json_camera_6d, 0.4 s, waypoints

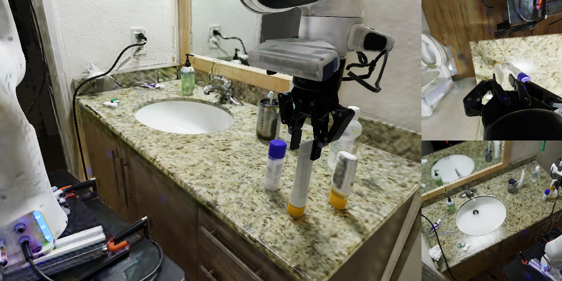R 171 14 520, -1 91 42, -57 -35 74, 42. Camera 377, 2 -90 -43
{"arm": {"position": [0.171, 0.014, 0.520], "rotation": [-0.822, 0.232, -0.520, -0.569, -0.354, 0.742], "gripper": 0.042}}

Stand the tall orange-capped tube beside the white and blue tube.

{"arm": {"position": [0.176, 0.029, 0.528], "rotation": [-0.825, 0.226, -0.518, -0.565, -0.361, 0.742], "gripper": 0.002}}
